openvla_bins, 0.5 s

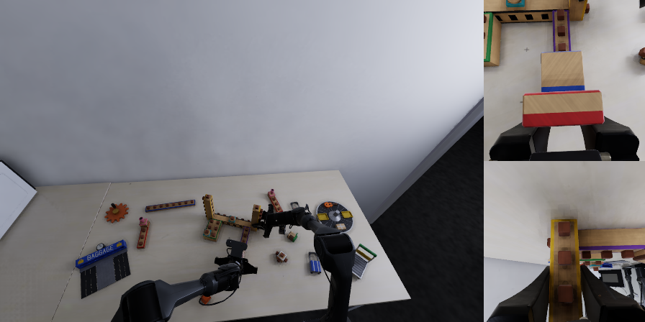R 67 291 974, -80 27 54, -23 69 -68, 31. L -15 411 838, 11 25 96, 97 17 -15, 31. Camera 971, 2 -69 -72

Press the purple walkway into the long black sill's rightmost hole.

130 125 130 131 130 129 122 127 131 129 127 127 129 120
